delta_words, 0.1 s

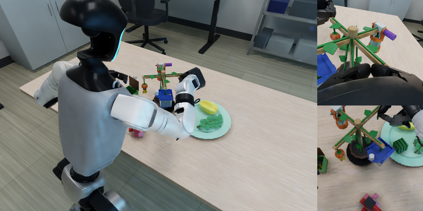R 96 520 726, -65 45 61, 60 -18 78, 0, tips -31 84 128, -31 89 122, -59 42 53. L -156 521 695, 78 -17 -60, 62 22 75, 29, tips 25 65 119, 26 102 121, 54 44 49. Camera 694, 0 68 73, 100 0 0

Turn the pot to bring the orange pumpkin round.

R right 2 up 2 away 9 tipright 1t500500500 L open 6
